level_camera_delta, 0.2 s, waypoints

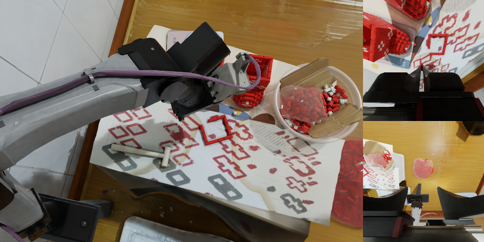R 518 319 43, 12 88 46, 98 -2 -20, 87. L -29 564 179, 31 95 9, 27 1 -96, 6. Camera 639, -9 96 25, 100 9 0

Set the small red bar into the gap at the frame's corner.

R500500500 L512515499498498503494
